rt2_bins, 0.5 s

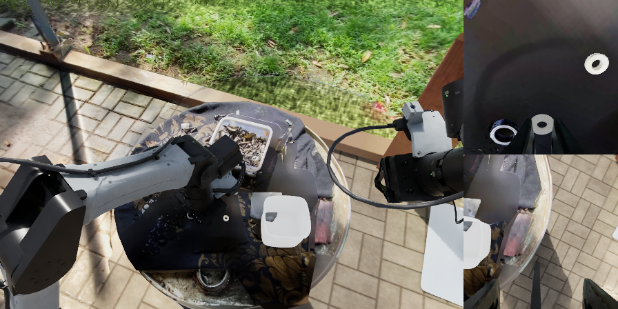R 280 -282 258, 41 5 -91, 16 -99 2, 59. L 286 64 26, -2 0 -100, -66 -75 1, 15. Camera 19 -24 696, 55 4 -83, 8 -100 0

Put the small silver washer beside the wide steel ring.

0 128 128 128 128 128 128 99 132 122 120 128 128 128 232
